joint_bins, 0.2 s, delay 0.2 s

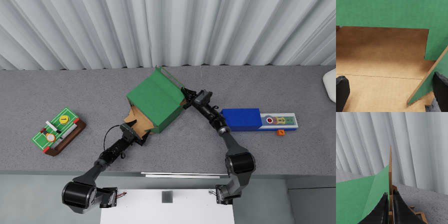R joints 11 103 -63 -47 -50 52, 480 -99 170, 72 69 0, 68 -71 -19, 2. L joints -14 84 -24 40 -43 -22, 331 123 48, 73 -60 -33, -64 -77 -2, 90. Camera -1 -4 1056, 38 -1 -92, -3 -100 0

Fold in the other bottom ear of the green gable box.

128 128 128 128 128 128 0 123 137 116 123 133 128 230
